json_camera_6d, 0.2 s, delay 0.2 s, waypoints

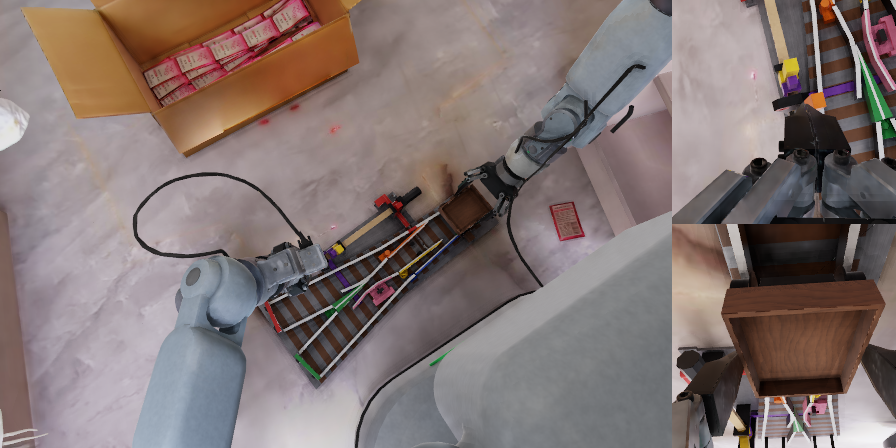R 285 -34 1054, -41 50 76, 59 78 -20, 72. L -38 70 928, 40 -8 91, 39 91 -10, 0. Camera 1089, 0 -25 -97
{"right": {"position": [0.285, -0.034, 1.054], "rotation": [0.691, -0.368, 0.622, 0.592, 0.782, -0.196], "gripper": 0.072}, "left": {"position": [-0.038, 0.070, 0.928], "rotation": [0.827, -0.398, -0.398, 0.394, 0.914, -0.096], "gripper": 0.000}}

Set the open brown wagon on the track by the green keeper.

{"right": {"position": [0.291, -0.039, 1.057], "rotation": [0.685, -0.382, 0.621, 0.606, 0.772, -0.193], "gripper": 0.031}, "left": {"position": [-0.038, 0.070, 0.928], "rotation": [0.826, -0.399, -0.397, 0.395, 0.914, -0.097], "gripper": 0.000}}
